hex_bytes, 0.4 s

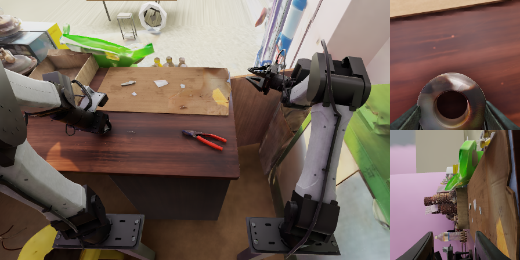R 214 459 640, -86 2 52, 0 100 -3, 36. L -331 517 427, 8 89 45, 98 1 -21, 51. Camera 543, -1 79 62, 100 1 0

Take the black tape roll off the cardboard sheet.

800805800800800800A5D7FD7FD7F87FC7FA7FCE55
